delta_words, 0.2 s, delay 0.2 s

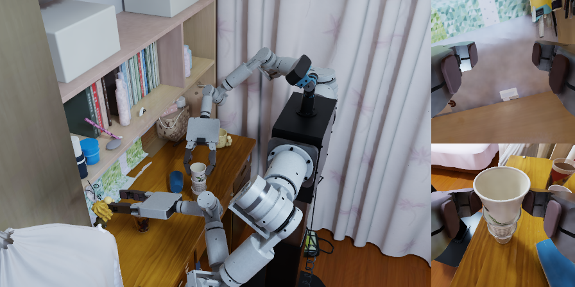R -81 1199 1501, -10 55 -83, -99 4 15, 65. L -423 1167 1287, -94 15 31, -34 -27 -90, 101. Base. Camera 1369, 0 56 83, 100 0 0

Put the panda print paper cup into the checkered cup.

R left 2 down 1 away 1 tipleft 1 open 36 L right 0 close 1 B500500500
